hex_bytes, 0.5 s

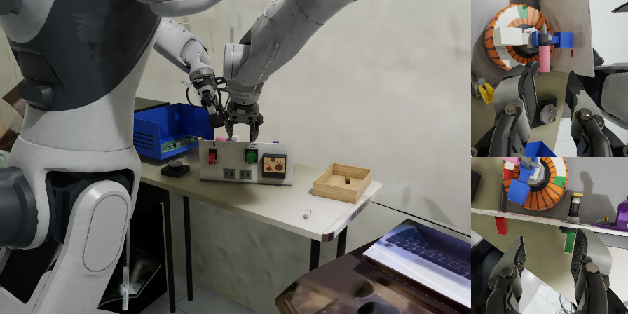R 15 297 1057, -5 82 57, 100 6 0, 50. L -53 294 1195, 31 68 -67, -28 -60 -75, 25. Camera 445, 0 32 95, 100 0 0

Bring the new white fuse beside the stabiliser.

5F69877907537A18D09507F97FA7FE8017FF7FFC95
